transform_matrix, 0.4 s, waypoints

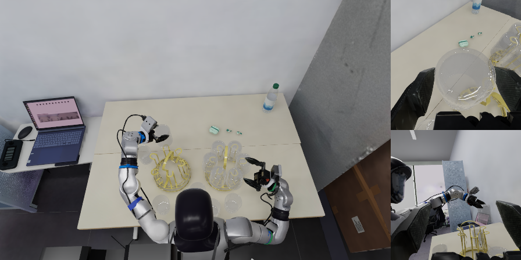R 201 -200 333, 25 82 51, 97 -24 -9, 82. L 434 137 285, 53 -67 -51, -78 -63 1, 71. Camera -129 -6 1128, 55 -1 -83, -6 -100 -3
right matrix: -0.051 0.967 0.249 0.201 -0.518 -0.239 0.821 -0.200 0.854 -0.087 0.514 0.333; gripper: 0.082
left matrix: 0.327 -0.779 0.535 0.434 -0.390 -0.626 -0.675 0.137 0.861 0.012 -0.509 0.285; gripper: 0.071

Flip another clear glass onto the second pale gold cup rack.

right matrix: -0.051 0.967 0.249 0.201 -0.519 -0.239 0.821 -0.199 0.854 -0.087 0.514 0.333
left matrix: 0.226 -0.871 0.437 0.420 -0.463 -0.490 -0.738 0.138 0.857 -0.036 -0.514 0.216; gripper: 0.055
